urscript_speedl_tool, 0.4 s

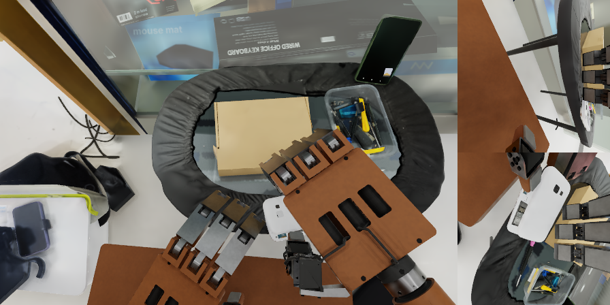R 98 479 69, 10 99 -10, -34 -6 -94, 49, tips -129 -47 138, -162 -116 127, -127 -136 127, -100 -158 117. L -18 588 -24, 25 96 12, -19 -7 98, 114, tips -132 41 142, -206 169 110, -183 201 109, -153 225 99. Camera 565, -3 93 36, 100 4 0

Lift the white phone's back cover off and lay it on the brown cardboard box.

speedl(in_tool([-0.005, -0.011, -0.027, 0.08, 0.14, 0.04]), a=5) # right
rq_move(148) # right
set_thumb([0.000, 0.000, 0.000]) # right
set_index([0.000, 0.000, 0.000]) # right
set_middle([0.000, 0.000, 0.000]) # right
set_ring([0.000, 0.000, 0.000]) # right
speedl(in_tool([0.000, 0.001, -0.016, 0.00, 0.00, 0.00]), a=5) # left
rq_move(15) # left
set_thumb([0.000, 0.000, 0.000]) # left
set_index([0.000, 0.000, 0.000]) # left
set_middle([0.000, 0.000, 0.000]) # left
set_ring([0.000, 0.000, 0.000]) # left
